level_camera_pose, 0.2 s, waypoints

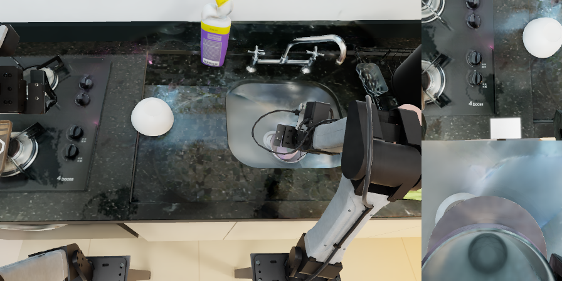R 314 761 401, 9 87 48, 98 0 -20, 97. L -309 396 276, 0 89 46, 100 -1 2, 98. Camera 870, 5 89 45, 100 -5 0
R578690350509587548598500480097 L423599319500589546600499502098

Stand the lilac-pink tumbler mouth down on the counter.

R578690350508587548598501482089
